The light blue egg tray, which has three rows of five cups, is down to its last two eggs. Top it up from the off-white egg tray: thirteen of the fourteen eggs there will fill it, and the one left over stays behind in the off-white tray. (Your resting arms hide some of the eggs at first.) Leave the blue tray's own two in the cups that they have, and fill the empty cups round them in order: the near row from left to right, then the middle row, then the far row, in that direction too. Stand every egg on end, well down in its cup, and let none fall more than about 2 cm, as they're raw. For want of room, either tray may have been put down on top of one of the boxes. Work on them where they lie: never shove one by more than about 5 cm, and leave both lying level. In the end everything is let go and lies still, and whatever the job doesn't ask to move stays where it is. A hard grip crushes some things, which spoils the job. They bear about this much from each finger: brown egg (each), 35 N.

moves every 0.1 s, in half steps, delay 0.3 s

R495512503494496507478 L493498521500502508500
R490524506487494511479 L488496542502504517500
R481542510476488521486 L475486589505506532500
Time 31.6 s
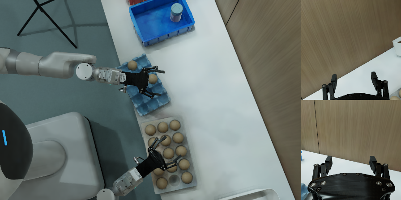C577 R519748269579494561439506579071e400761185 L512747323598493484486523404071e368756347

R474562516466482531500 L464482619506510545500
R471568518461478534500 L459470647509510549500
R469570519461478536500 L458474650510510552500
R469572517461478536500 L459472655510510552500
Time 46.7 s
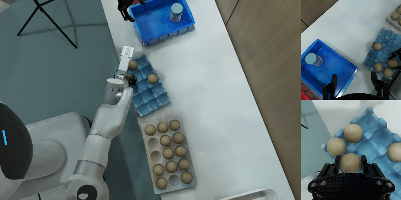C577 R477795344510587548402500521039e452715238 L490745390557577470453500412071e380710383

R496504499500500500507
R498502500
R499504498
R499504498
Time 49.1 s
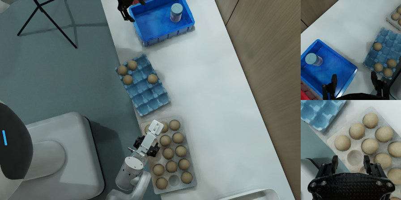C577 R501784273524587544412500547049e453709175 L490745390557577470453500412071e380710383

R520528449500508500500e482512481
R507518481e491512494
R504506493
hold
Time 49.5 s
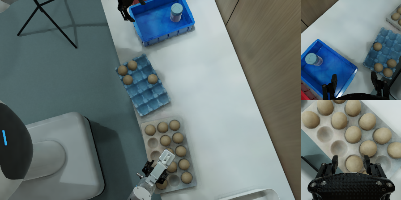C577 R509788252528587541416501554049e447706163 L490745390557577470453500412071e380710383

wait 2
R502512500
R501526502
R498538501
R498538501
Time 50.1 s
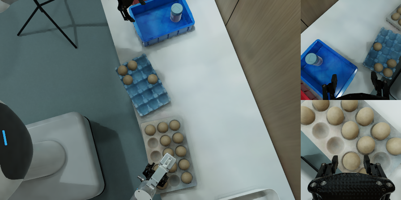C577 R510790251528587541417501555049e446708163 L490745390557577470453500412071e380710383

R498528500
R498518500
R498510500
R498506501
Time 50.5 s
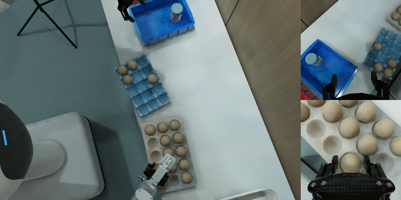C577 R510796251528587541417501555049e446710164 L490745390557577470453500412071e380710383

R498504501500500500492
R498502500500500500492
R498502500500500500486
R500502500500500500490
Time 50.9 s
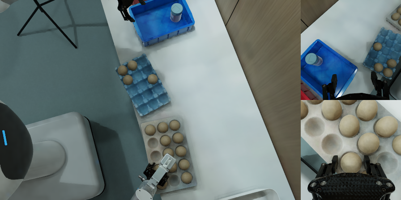C577 R510798251528587541417501555048e447710165 L490745390557577470453500412071e380710383

R500502500500500500494
R500500500500500500494
R500482500500500500494
R500462500500500500504
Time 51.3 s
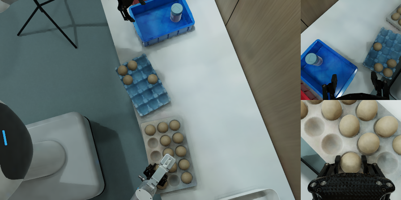C577 R510798251528587541417501555039e447710165 L490745390557577470453500412071e380710383

R499418512500498498500
R499388522
R490386561502492499500
R478400591500488498500
R465430623503484497500
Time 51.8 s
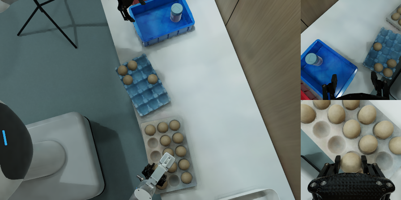C577 R508788252527588540416500555039e447708164 L490745390557577470453500412071e380710383

R460456634503482497500
R453482637500480500500
R457492636500482500500
R458504634502482500500
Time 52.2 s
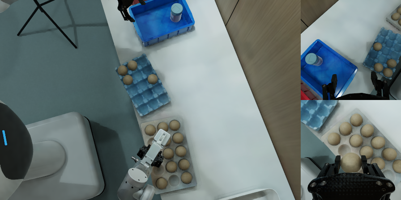C577 R503771271524587543412501548039e452705172 L490745390557577470453500412071e380710383

R456512635502482500500
R456522633500484500500e520494616
R456528633500484498500e511490620
R463532621499484498500
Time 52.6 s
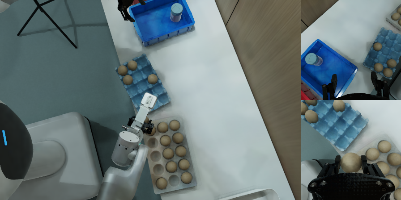C577 R494771298518587546407500536039e459708192 L490745390557577470453500412071e380710383

R463536611498484500500
R475532578500490500500
R485528548500494500500
R495516519
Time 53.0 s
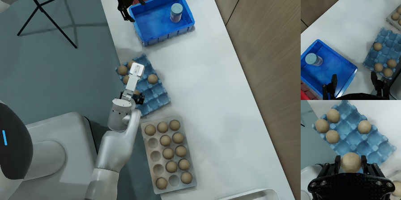C577 R485778324512587548403500525039e461708215 L490745390557577470453500412071e380710383

R498504508
hold
hold
hold
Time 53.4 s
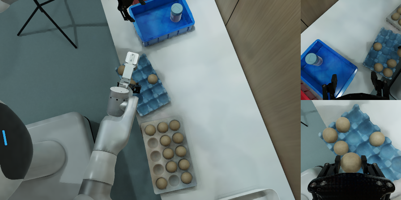C577 R482782333510587548402500521039e459709225 L490745390557577470453500412071e380710383

R502514500
R502532500
R498548500
R498556501
R498550500
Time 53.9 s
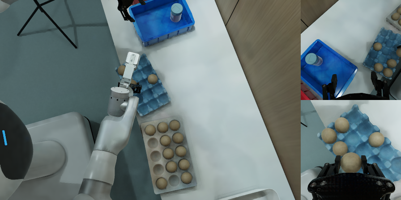C577 R483784333511587548402501521039e459709226 L490745390557577470453500412071e380710383

R499540498
R498524500
R498516500
R500506500500500498514
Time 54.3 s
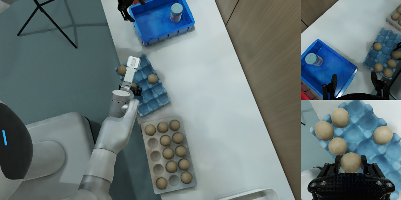C577 R482794333511587548402501521039e457713228 L490745390557577470453500412071e380710383

R500504500500502498511
R498502500500500500507
hold
hold
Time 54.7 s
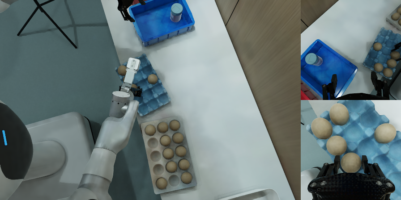C577 R482797333511587548402501521045e456715228 L490745390557577470453500412071e380710383

hold
hold
hold
R502482499
